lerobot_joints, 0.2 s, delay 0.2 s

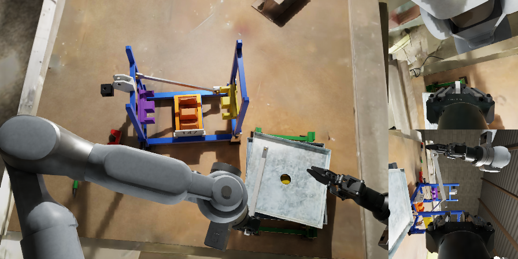R joints -132 -10 45 101 -47 28 63, 375 -217 263, 38 92 5, -2 -5 100, 29. L joints -23 -61 70 -124 3 -6 62, 226 -75 184, -14 -33 -93, 22 91 -35, 12. Camera 156 56 1149, 32 3 -95, 8 -100 0
{"right_j1.pos": -132.0, "right_j2.pos": -10.2, "right_j3.pos": 45.4, "right_j4.pos": 100.5, "right_j5.pos": -46.9, "right_j6.pos": 27.7, "right_j7.pos": 63.5, "right_grip.pos": 28, "left_j1.pos": -22.5, "left_j2.pos": -61.1, "left_j3.pos": 69.9, "left_j4.pos": -124.1, "left_j5.pos": 2.7, "left_j6.pos": -6.4, "left_j7.pos": 62.4, "left_grip.pos": 12}

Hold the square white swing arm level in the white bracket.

{"right_j1.pos": -120.3, "right_j2.pos": -16.4, "right_j3.pos": 39.9, "right_j4.pos": 101.2, "right_j5.pos": -49.7, "right_j6.pos": 35.7, "right_j7.pos": 56.7, "right_grip.pos": 27, "left_j1.pos": -24.5, "left_j2.pos": -58.8, "left_j3.pos": 66.0, "left_j4.pos": -123.4, "left_j5.pos": 5.3, "left_j6.pos": -17.5, "left_j7.pos": 58.4, "left_grip.pos": 0}
